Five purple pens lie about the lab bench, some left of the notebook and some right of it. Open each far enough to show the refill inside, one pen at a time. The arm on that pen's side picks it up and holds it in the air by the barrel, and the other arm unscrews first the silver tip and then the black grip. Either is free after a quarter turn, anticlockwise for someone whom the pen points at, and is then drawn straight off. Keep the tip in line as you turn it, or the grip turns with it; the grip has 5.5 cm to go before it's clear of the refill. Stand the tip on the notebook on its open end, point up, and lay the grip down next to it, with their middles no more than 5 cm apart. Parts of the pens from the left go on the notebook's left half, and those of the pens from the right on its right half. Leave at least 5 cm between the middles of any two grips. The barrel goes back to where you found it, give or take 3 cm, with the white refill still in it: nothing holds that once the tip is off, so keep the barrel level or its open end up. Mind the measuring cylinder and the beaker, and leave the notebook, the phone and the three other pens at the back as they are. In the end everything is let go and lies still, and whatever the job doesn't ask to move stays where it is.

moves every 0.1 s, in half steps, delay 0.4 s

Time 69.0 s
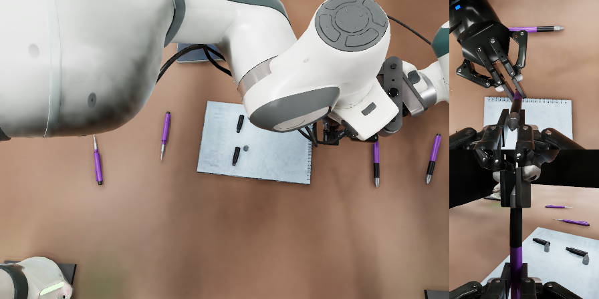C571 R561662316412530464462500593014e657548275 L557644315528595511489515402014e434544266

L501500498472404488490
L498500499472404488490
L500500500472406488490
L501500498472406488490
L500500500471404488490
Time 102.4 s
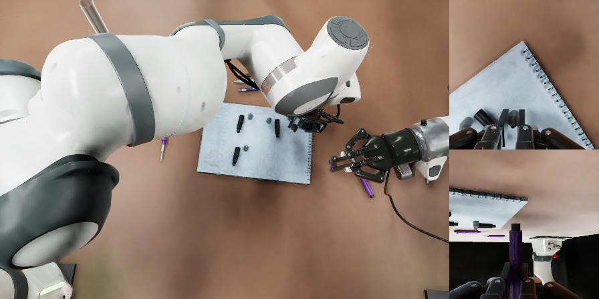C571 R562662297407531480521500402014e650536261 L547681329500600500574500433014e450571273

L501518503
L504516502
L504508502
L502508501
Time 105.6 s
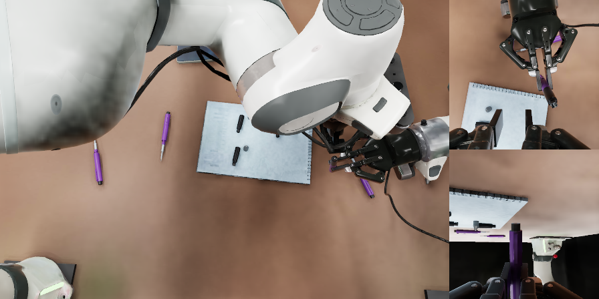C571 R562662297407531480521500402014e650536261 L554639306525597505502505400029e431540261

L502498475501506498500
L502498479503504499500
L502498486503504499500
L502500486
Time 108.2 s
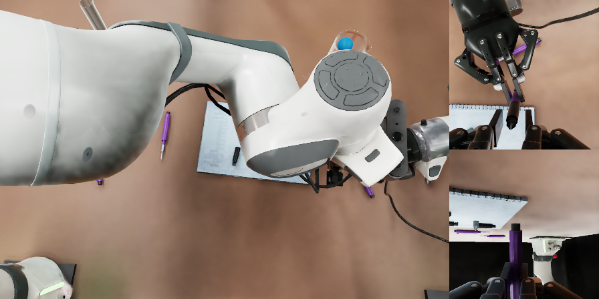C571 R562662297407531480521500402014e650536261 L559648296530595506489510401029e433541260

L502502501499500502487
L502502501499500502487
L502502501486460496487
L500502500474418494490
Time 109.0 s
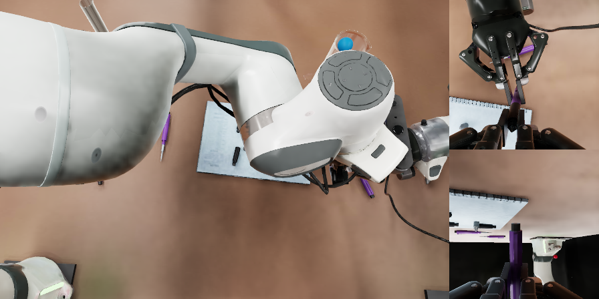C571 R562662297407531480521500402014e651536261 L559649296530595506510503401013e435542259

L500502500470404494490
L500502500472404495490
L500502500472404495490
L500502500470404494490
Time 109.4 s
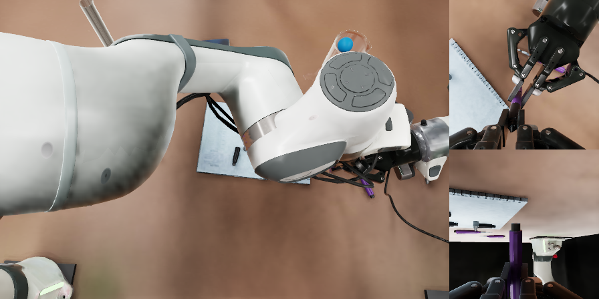C571 R562662297407531480521500402014e650536261 L559648296530595506573481435013e436541255

L496490500484446497490
L492478499497488501490
L484456497
R504508502 L479440498
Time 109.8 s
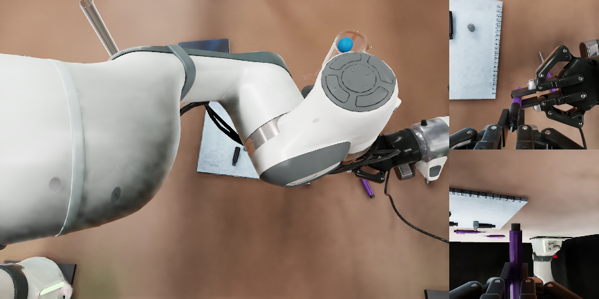C571 R562662297407531480521500402014e650535261 L559648296530595506595470505013e438540251

R504508502 L474428494
R501504503 L474428494
R501502503 L483458495
L492490499
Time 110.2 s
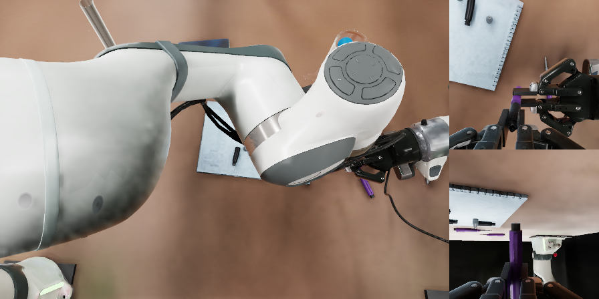C571 R561661296407530480521500402014e650535260 L558642296529595507593470520013e436538249

L500510500
L503504499
L501494498
L499496497
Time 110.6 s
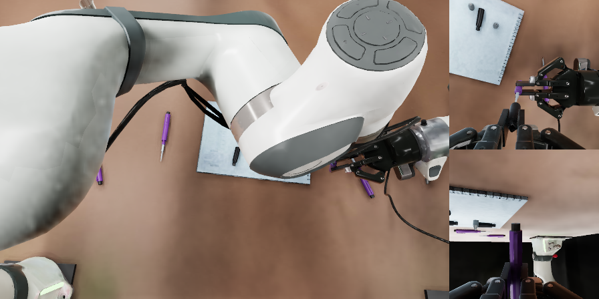C571 R562662297407530480521500402014e650535261 L554631295529595507593470520013e429533247

hold
hold
hold
R515504506507498494490 L500508522506500500490
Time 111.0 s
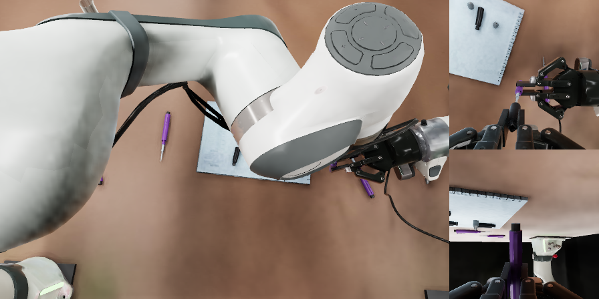C571 R562662297407531480521500402014e650535261 L554631295529595507593470520013e430533247

R529506512513496490490 L500516541512502503490
R538502514522494483490 L501526559521502507490
R537500511528490479490 L504530562528502512490
R536502508530488476490 L504538558532502511490
R535502510527488477490 L504546552530502511490
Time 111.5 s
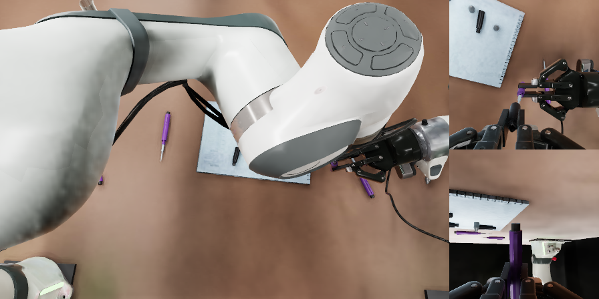C571 R564663298408533480522503403014e650535260 L553632297528595509594470519013e430534247

R537506511526486479490 L502556546530502511490
R539506510527484477490 L502558542529502512490
R537504511525484476490 L505560535529502512490
R537504511525484476490 L503560534529500512490
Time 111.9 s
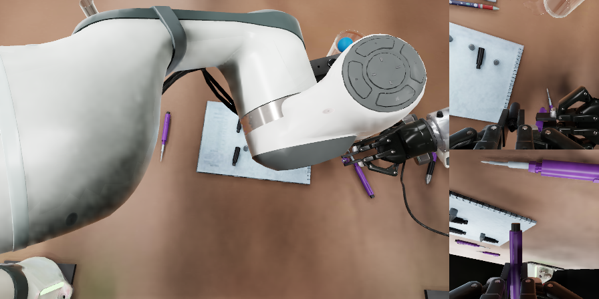C571 R571664301416551482531518407014e649530252 L553640309521594527596475511013e436538248

R537504511523482477490 L504560532530500511490
R538506512523482477490 L504560528530502511490
R538504512523480477490 L504562526529502512490
R537504509522480474490 L504562528531502513490
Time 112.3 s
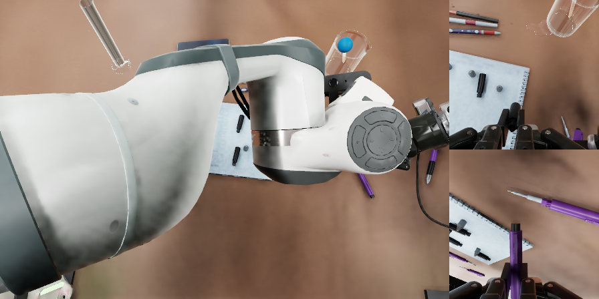C571 R579665304428567484546530416014e647527245 L553653317513588545598483505013e445545246

R537506511520478474490 L504560521531500513490
R537508511519478475490 L503558514529500512490
R538512512517478475490 L505550504521500511490
R538514512517478475490 L505542498513500505490
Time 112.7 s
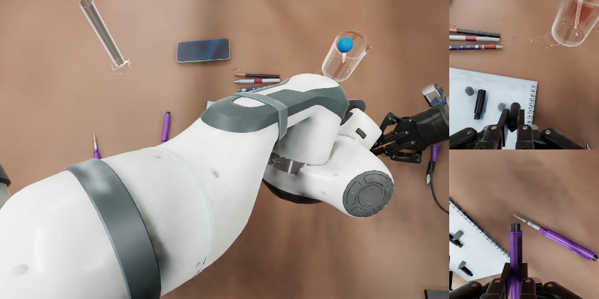C571 R587666307442581488562534430014e646525240 L553666323506578563600491501013e455556242

R535516510515476474490 L504532495506500502490
R533518509513476473490 L502526496
R531526509512476472490 L502524494
R526532511512476472490 L500528494
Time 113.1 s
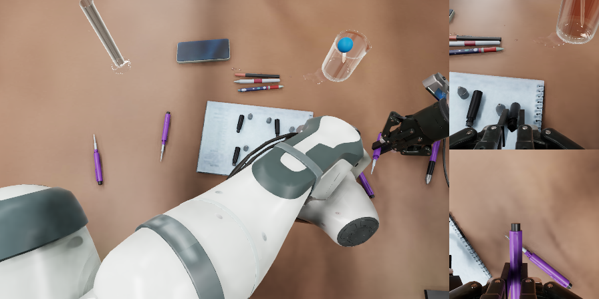C571 R595669310459591491579530447014e645524238 L553679324500566575600500500013e463568237

R518538508512476472490 L502526496
R513538505512474472490 L501522498
R504538502507478477490 L501516503498502499514
R503538503506484481490 L499510502498502499511
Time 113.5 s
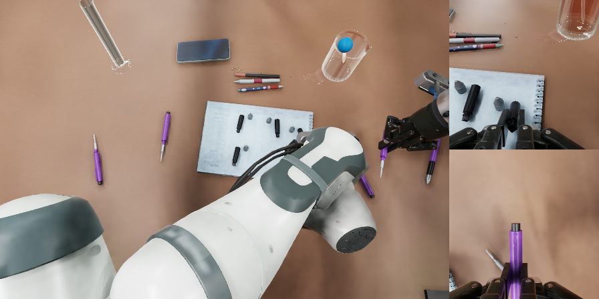C571 R601673312479598495592518466014e644525240 L553682323499564577600501501013e464571235

R502536505503492488490 L499506502498500499511
R501532503 L500500500500500500510
R501522503 L503476497
R501514503 L501460498
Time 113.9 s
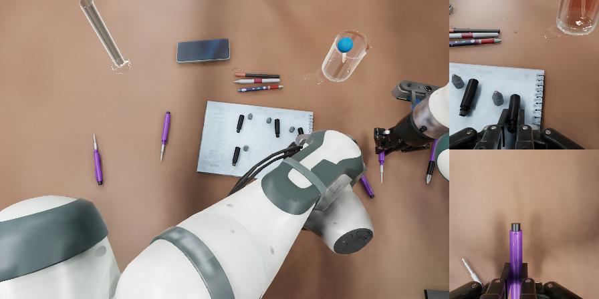C571 R603681313497600499599503483014e642528246 L553684323500564577600501500014e465572235

R498506499502500501515 L498450499497504503508
R498502499502500501515 L496456500494508508508
R501500498500502500515 L496466498489518515506
R500498500500502500507 L499468497485524520500
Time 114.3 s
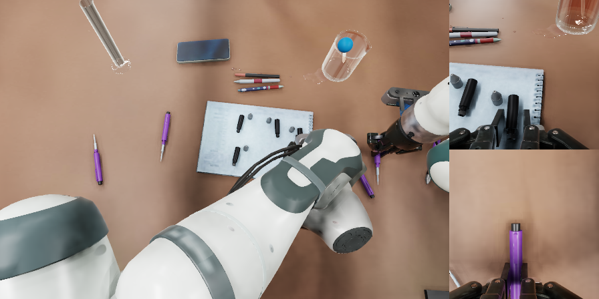C571 R603687313500600500599500486014e640530251 L553683323500564577600500500025e464572236

R498478499 L498466495483526519500
R498460499 L495466496483528519500
R513438495498504499510 L498468490484530517500
R526432489498508499510 L497470488484528517500
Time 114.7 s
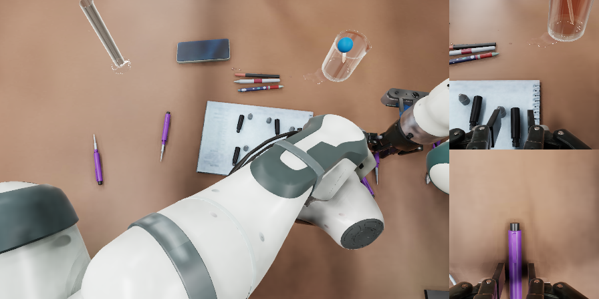C571 R603687313500600500599500486029e640530251 L553674323502568573599508490033e461564237

R546452484500512500508 L497468486486530518500
R555472482500512500500 L499470482486530518500
R564492481499512502500 L497470481485530515500
R564494488501512503500 L496470483486532513500
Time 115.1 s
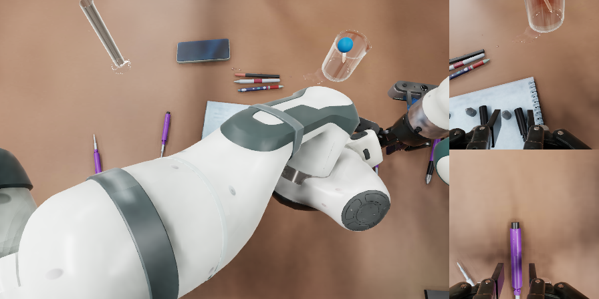C571 R604679314500600500599500483035e642527245 L553667322507576565593519468032e455556243

R563496483502512501500 L497472481486534512500
R563496483500512500500 L497472477488534512500
R565496486500510500500 L497474475488532512500
R565496486500510500500 L497472475488532512500
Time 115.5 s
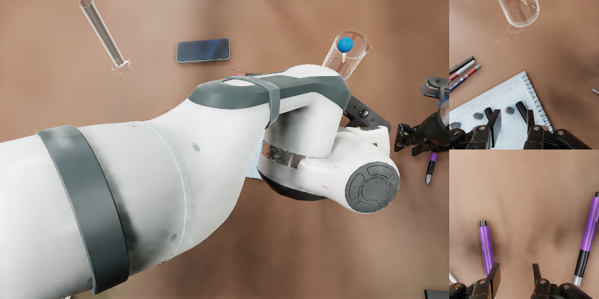C571 R616674311500600500597500475039e645523235 L553660319510583555581526447032e449550247

R563498483500512500500 L497474477487534510500
R563498483502512501500 L495474476488534508500
R536498491502506501500 L496474474488536508500
R509498495 L496474472491536507500
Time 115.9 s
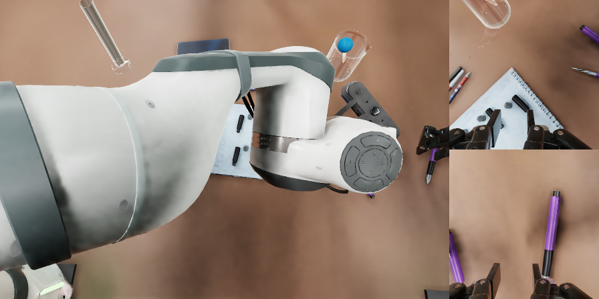C571 R630673308500600500594500467039e648522230 L554654315515588546562527427032e443545250

R492498499 L498474473491536505500
L496476474491536505500
L496476474490536504500
L496474474490536502500
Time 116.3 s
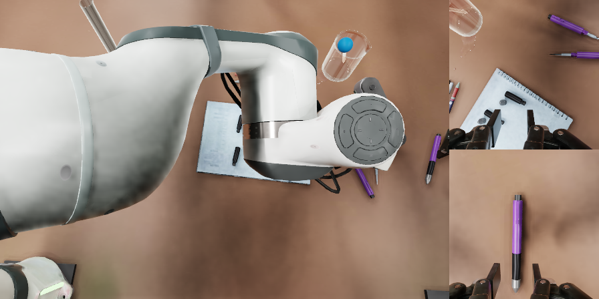C571 R640673306500600500592500461039e650521227 L553648310520592534540524412032e438541253

L496484483495520502500
L497486486496518500500
L499488482497522501500
L498484484494522500500
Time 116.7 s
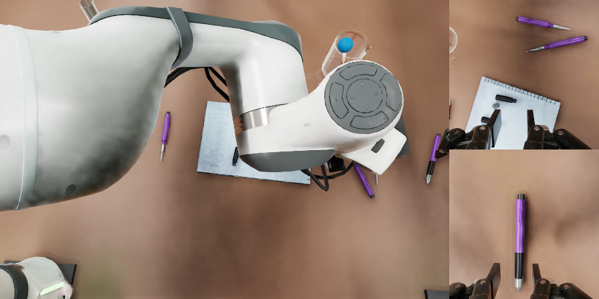C571 R639673306500600500592500461039e650521227 L553643305524594523514520403032e433538255

L495490491497512501500
L498494490497508501500
L498492488500508500500
L498488488498508499500
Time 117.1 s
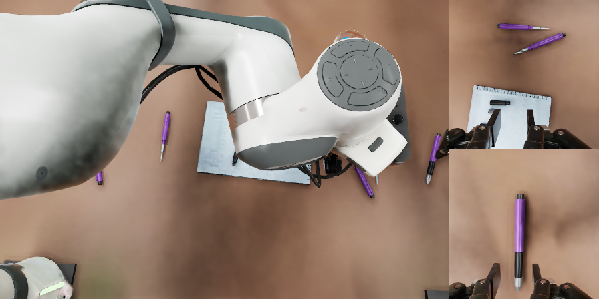C571 R639673306500600500592500461039e650521227 L553640302527595516499517402032e430537256

L496488490498508499500
L496490490497508501500
L497496492
L497498497
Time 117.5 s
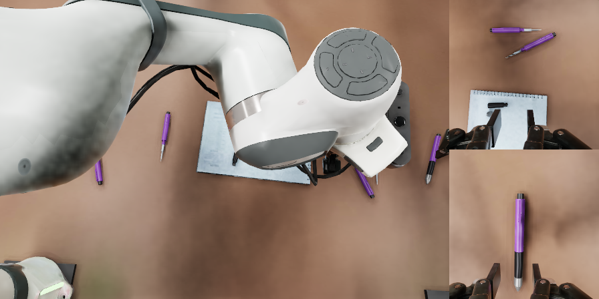C571 R639673306500600500592500461039e650521227 L553638301528595514493516402032e429536256

hold
hold
R505512513500502500491
R513522525500504500491
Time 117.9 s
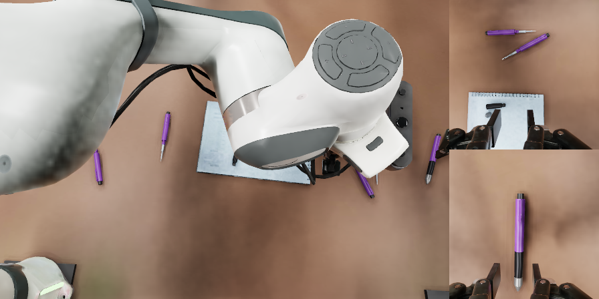C571 R639673306500600500592500461039e650521227 L553636299528595512489515402032e428535255

R517536537500504500493
R518540540
R513540531
R509538521500502500500
R504534510
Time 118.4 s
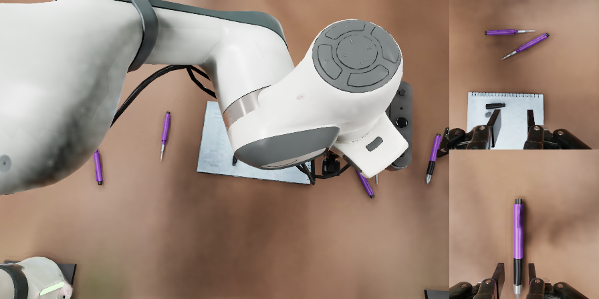C571 R641675308500600500591500459030e650522231 L553636299528595511489515402032e428535255

R501530507
R500522504
R498518504
R500508504501500498470
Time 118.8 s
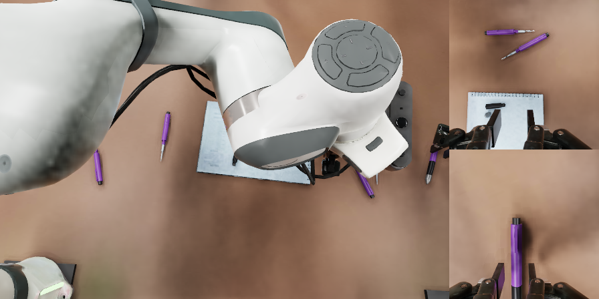C571 R643683313499600500591500458030e651526243 L553636299528595511488515402032e428535255

R501504503501500498471
R501504503500500500473
R501504503500500500484
R501504503500500500487
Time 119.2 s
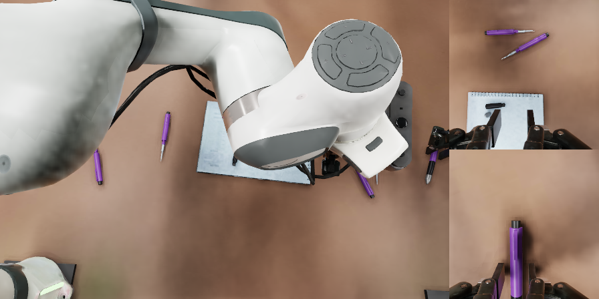C571 R643687313499600500591500458029e652527247 L553636299528595511488515402032e427535255

R499504502500500500487
R500486500500500500487
R500466500
R494430498498504506490
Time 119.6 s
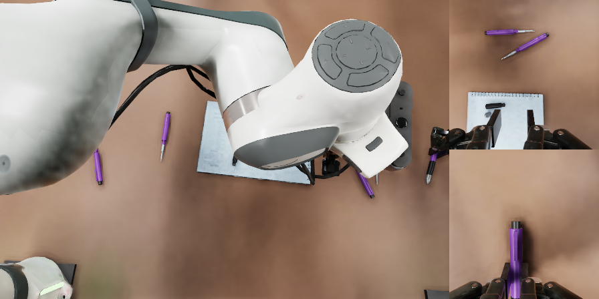C571 R643687314500600500591500458014e652527247 L553636299528595511488515402032e427535255

R489410495495508513490
R467424491489512521490
R448450489487516525490
R432476491487516527490
R434480492487516527490
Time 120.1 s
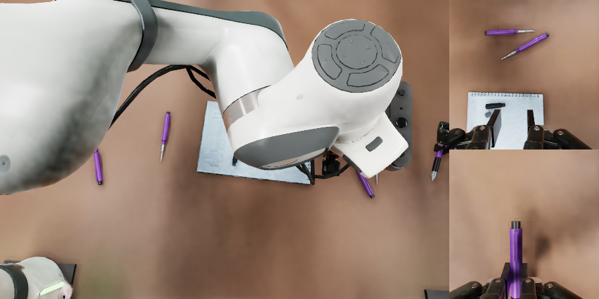C571 R642678314497600499590502456014e651525240 L553636299528595511488515402032e427535255

R432486491485514526490
R430490492485514526490
R428494491485516524490
R430492492485516524490
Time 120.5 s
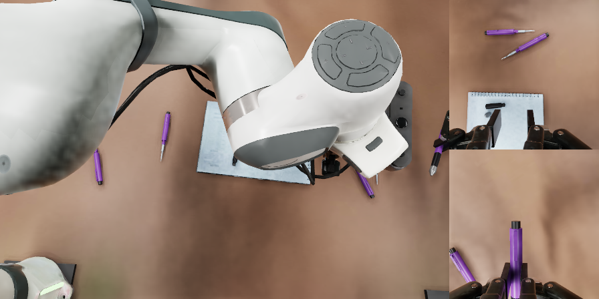C571 R632669312480598492583512445014e650522233 L553636299528595511488515402032e427535255

R431492493483514525490
R431494495483514525490
R431494495481514525490
R430492492482512523490
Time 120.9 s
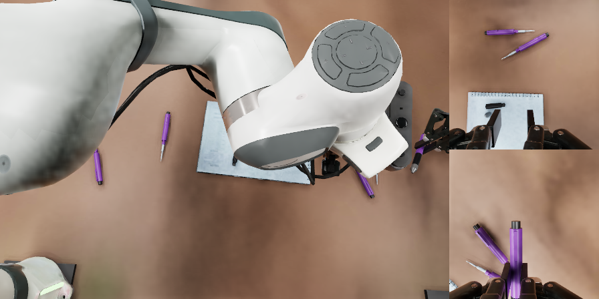C571 R618667310462591484573519434014e650523236 L553636299528595511488515402032e427535255

R430490492479512524490
R431492495479512524490
R431492493479512524490
R433490494480512522490
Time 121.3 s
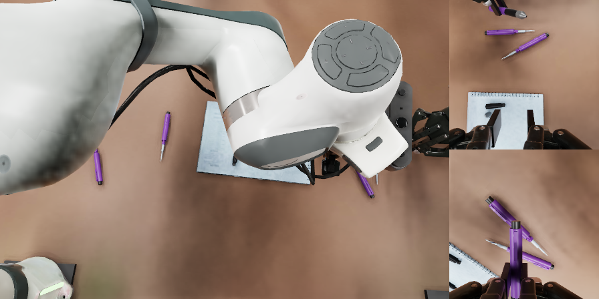C571 R604666308445580477562521424014e649525242 L553636299528595511488515402032e427535255

R431490493480510522490
R431490495477510523490
R431492495475510522490
R435492494478508521490
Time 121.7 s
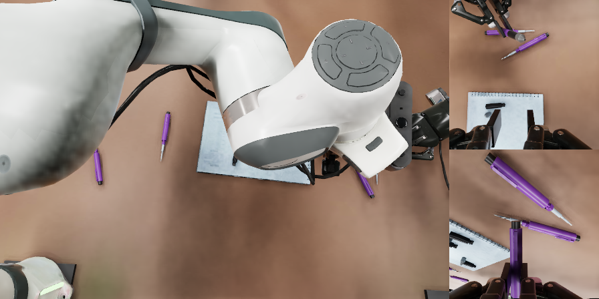C571 R590665306431566471551517416014e649529250 L553636299528595511488515402032e427535255

R460492498488504512490
R463492500488504512490
R461490499486506513490
R456492497485504515490
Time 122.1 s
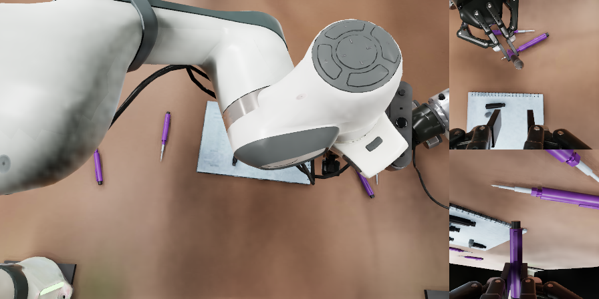C571 R576664304420549467543510410014e649533258 L553636299528595511488515402032e427535255

R476498501492502508490
R480490500496502505490
R479490498
R476492496497502503490
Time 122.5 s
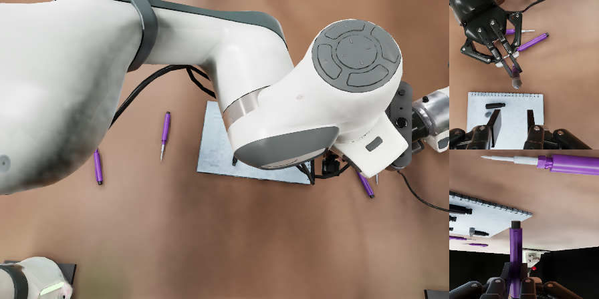C571 R568663303415538465539504408014e649537263 L553636299528595511488515402032e427535255

R481496499497502503490
R485498500
R485496500498500504490
R482494501497500503490
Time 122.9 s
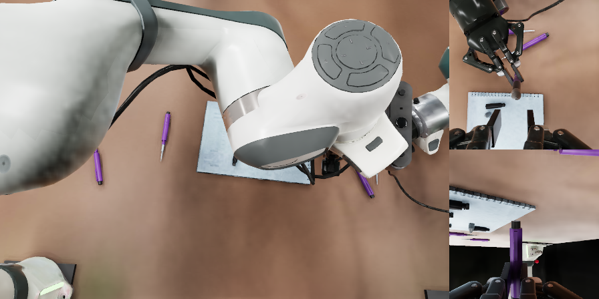C571 R564663302413534465538502408014e648539265 L553636299528595511488515402032e427535255

R482494501
R491496501
R496496500
hold
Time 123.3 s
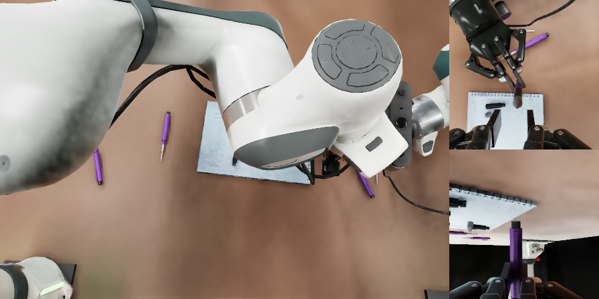C571 R561663302412532464538500407014e648540266 L553636299528595511488515402032e427535255

R499496502
R499496502
hold
hold
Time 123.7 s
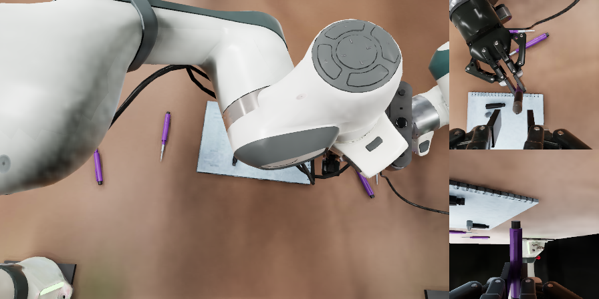C571 R559662302412532464538499407014e647540267 L553636299528595511488515402032e428535255

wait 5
L502512501501500498494
L503526503501500498494
L507534505501500498495
L510532506
L511522505
L509518504
L509514504
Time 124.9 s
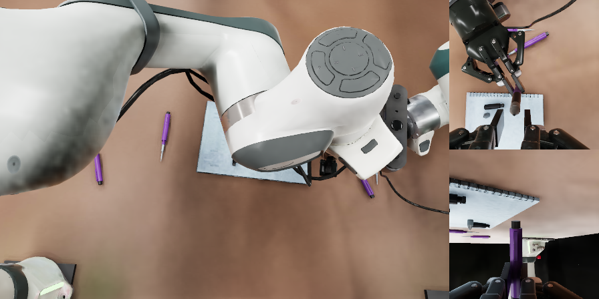C571 R559662302412532464538500407014e647540267 L553639299529595511488515402026e428536256

L507512503
L506506502501500498474
L504502502501500498474
L501502503500500500476
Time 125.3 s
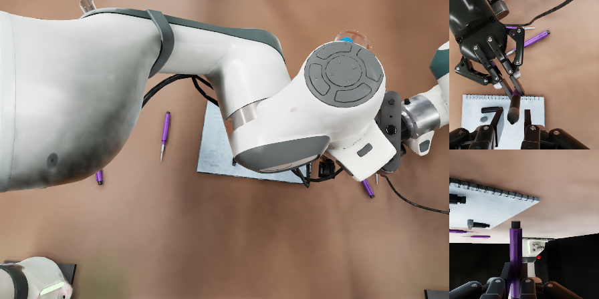C571 R559662302412532464538500407014e647540267 L554644300529595511488515402026e430538258

L501502503500500500486
L501502503500500500486
L502502501500500500486
L502502501487458495490
